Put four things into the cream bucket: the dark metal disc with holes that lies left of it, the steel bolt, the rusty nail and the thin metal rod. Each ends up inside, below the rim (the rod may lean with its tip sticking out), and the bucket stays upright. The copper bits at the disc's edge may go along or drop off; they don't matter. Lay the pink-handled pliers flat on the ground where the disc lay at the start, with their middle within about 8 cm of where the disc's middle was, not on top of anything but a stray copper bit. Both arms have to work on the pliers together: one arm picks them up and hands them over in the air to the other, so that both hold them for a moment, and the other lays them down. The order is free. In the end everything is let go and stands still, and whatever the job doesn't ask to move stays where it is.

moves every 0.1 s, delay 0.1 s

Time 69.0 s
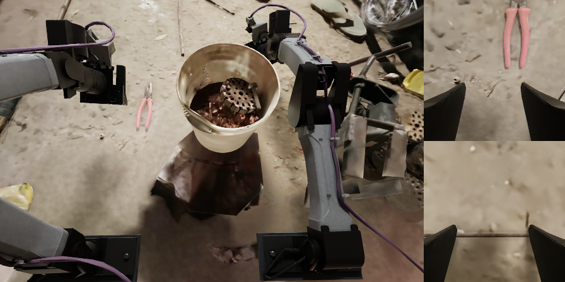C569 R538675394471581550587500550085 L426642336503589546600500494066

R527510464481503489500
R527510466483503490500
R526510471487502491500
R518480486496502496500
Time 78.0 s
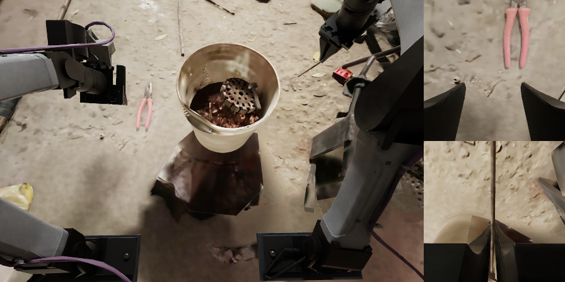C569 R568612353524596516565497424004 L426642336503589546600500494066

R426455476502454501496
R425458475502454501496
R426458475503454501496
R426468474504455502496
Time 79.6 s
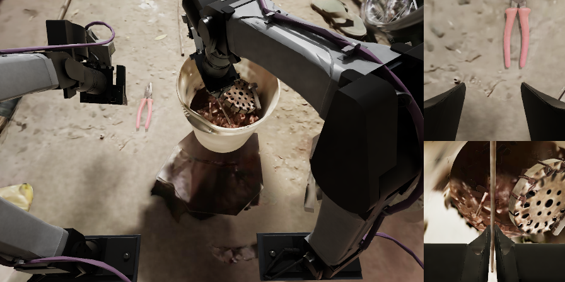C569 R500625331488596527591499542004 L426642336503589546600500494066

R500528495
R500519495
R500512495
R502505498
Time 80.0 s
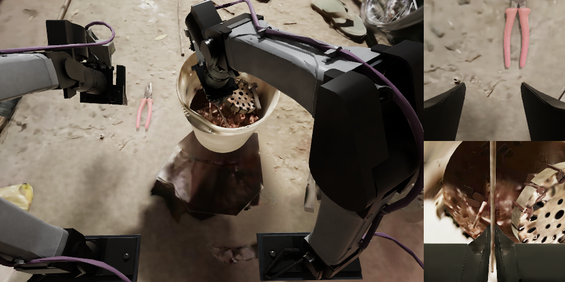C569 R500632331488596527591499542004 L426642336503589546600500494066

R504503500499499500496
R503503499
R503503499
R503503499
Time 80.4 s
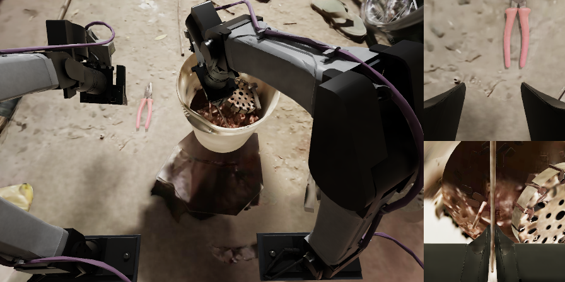C569 R500633330488596527590499543004 L426642336503589546600500494066

R503503499
R503503499
R503503499
R502503499
R501502499
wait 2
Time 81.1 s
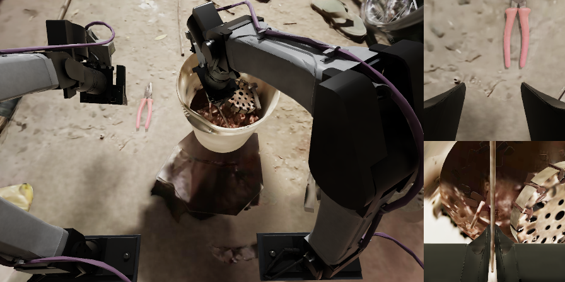C569 R501633330488596526590499543004 L426642336503589546600500494066

hold
R500500499500500500521
R501500499499500499521
R500500499500500500516
hold
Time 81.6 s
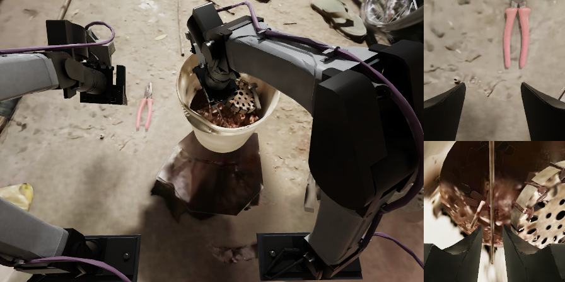C569 R501634330488596526590500543024 L426642336503589546600500494066

R499468503503500501500
R497436506506500503500
R499410509508500504500
R500393513512500506500
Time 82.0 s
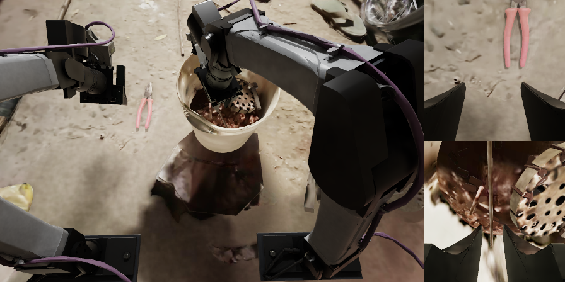C569 R502629327491598520590499543024 L426642336503589546600500494066

R507394507512500507500
R511403502511500507500
R525427492508499505500
R536446485506499503500
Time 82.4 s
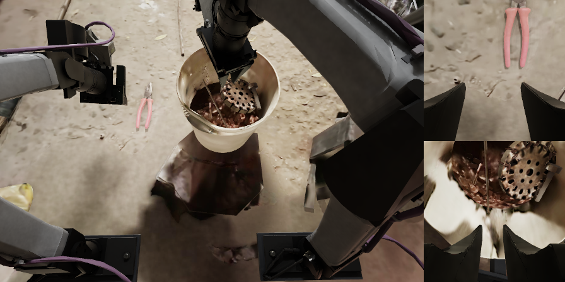C569 R506602328489597524590500543024 L426642336503589546600500494066

R551461479505499502500
R560471475506498502500
R558482475505498501500
R551488478505497501500
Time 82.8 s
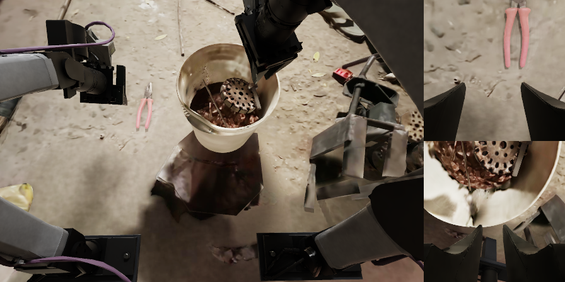C569 R524593322488596525591501540024 L426642336503589546600500494066

R538496483505496501500
R531502486504495501500
R517498491504495501500
R506493494504496501500
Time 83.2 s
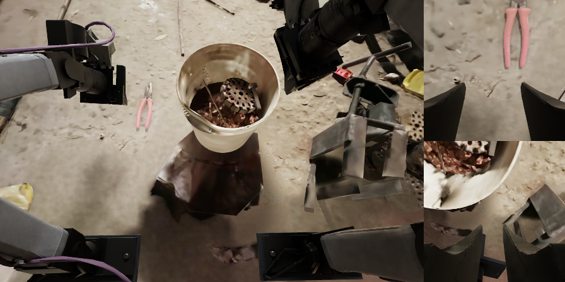C569 R538596318488596526591501541024 L426642336503589546600500494066

R498494498503497501500
R497499499501498500500
R497498499
R497497499
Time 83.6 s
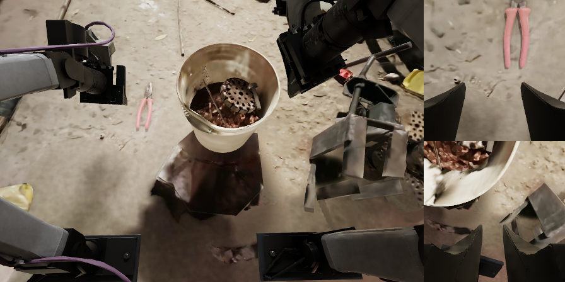C569 R539597317488596525590501543024 L426642336503589546600500494066

R497497499
R498497499
R498497499
R497496500
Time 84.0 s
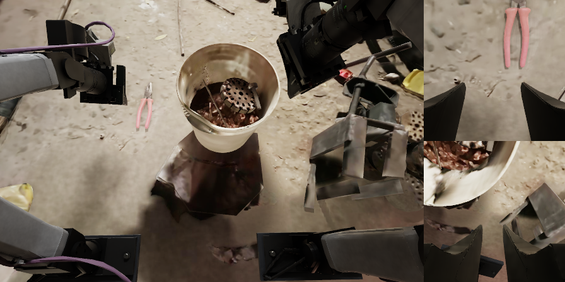C569 R539597317488596524590501543024 L426642336503589546600500494066

R497496500
R498496500
R498496500
R497496500
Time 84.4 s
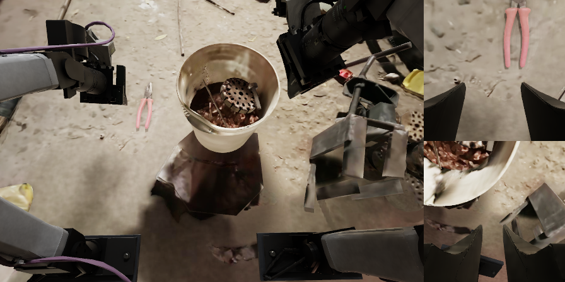C569 R539597317488596524590501543024 L426642336503589546600500494066

R497496500
R498496500
R498496500
R497496500
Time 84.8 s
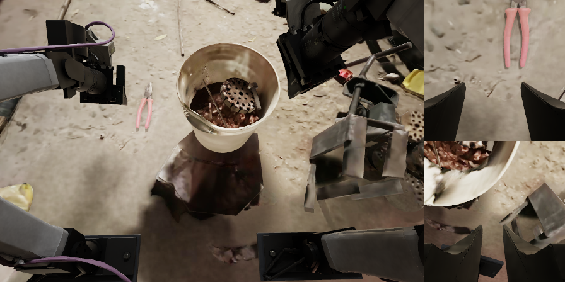C569 R539597317488596524590501543024 L426642336503589546600500494066

R497496500
R498496500
R498496500
R497496500
R497496500
R498496500
R498496500
R497496500
R497496500
done
